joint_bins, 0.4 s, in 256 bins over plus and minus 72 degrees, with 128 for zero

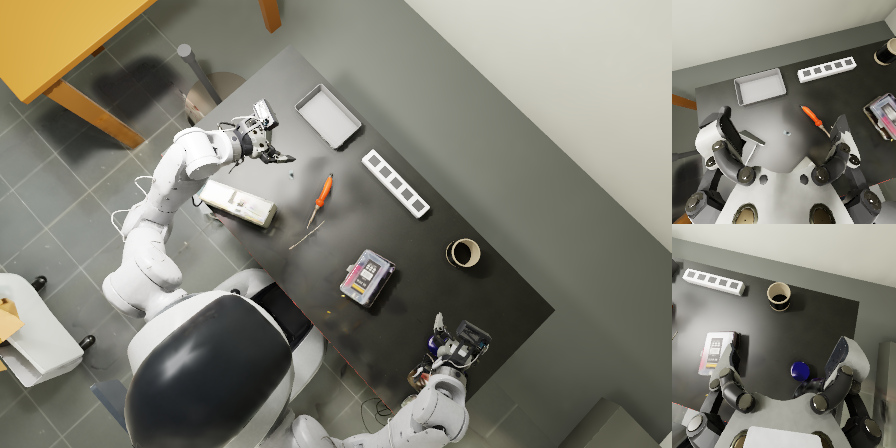R joints -78 -51 111 -125 -38 -4 79, 455 -345 276, 77 21 -60, 27 -96 1, 121. L joints 80 -54 -111 -126 37 -4 -75, 457 335 299, 79 -24 -56, -27 -96 2, 121. Camera 306 -26 1275, 9 10 -99, 73 -69 0

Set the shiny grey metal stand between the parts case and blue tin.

128 128 128 128 128 128 128 255 133 137 125 137 121 107 135 228
